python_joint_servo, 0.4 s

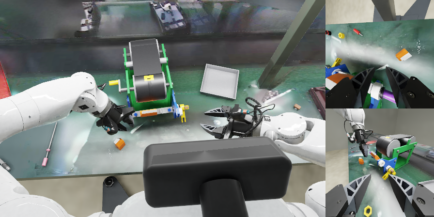R joints -56 -13 12 -109 51 -12 18, 360 -127 170, 42 81 -41, 89 -46 0, 46. L joints 12 -38 21 -90 28 -37 -31, 390 159 90, -2 -39 -92, -15 91 -39, 37. Camera 11 48 872, 50 -3 -87, -5 -100 0
right.servo_j([-0.981, -0.222, 0.215, -1.901, 0.898, -0.209, 0.323])
right.gripper.move(0.046)
left.servo_j([0.204, -0.657, 0.373, -1.573, 0.496, -0.650, -0.542])
left.gripper.move(0.037)

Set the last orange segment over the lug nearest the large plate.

right.gripper.move(0.047)
left.servo_j([-0.022, -0.757, 0.696, -1.734, 0.890, -0.565, -0.416])
left.gripper.move(0.038)
